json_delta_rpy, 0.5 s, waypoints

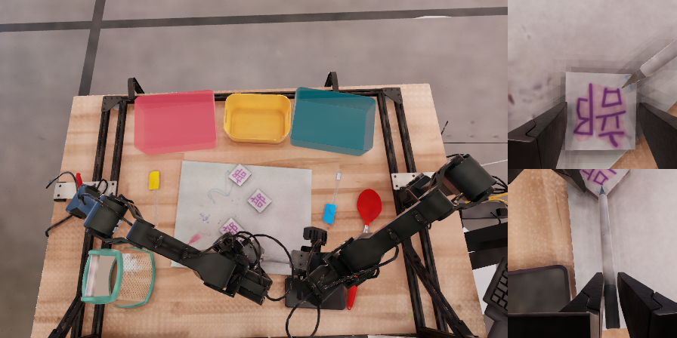R -175 -110 65, 9 47 -88, 98 -18 0, 8. L -159 17 21, 24 -29 -93, -76 -64 1, 49. Camera -220 -9 972, 33 1 -94, -3 -100 -2

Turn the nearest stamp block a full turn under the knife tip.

{"right": {"position": {"x": 0.0, "y": -0.8, "z": -2.0}, "rotation": {"roll": -0.4, "pitch": 0.0, "yaw": 0.0}, "grip": 0.00}, "left": {"position": {"x": 3.2, "y": 0.3, "z": 0.5}, "rotation": {"roll": 0.5, "pitch": -1.0, "yaw": -53.4}, "grip": 0.55}}
